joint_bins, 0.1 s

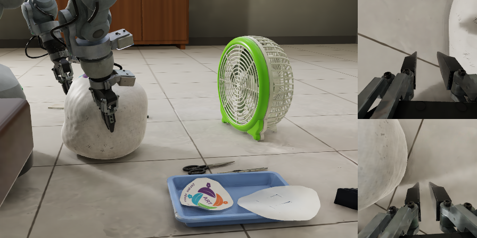R joints -1 30 -100 116 106 3 31, 229 -175 128, 21 27 -94, 15 -96 -25, 15. L joints 31 -20 65 -119 -111 1 -35, 214 193 139, 19 -25 -95, 13 -95 28, 28. Camera -77 -1175 424, 43 86 -26, 89 -45 0

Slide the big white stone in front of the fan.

127 129 128 130 127 131 131 35 130 128 129 125 128 124 129 40
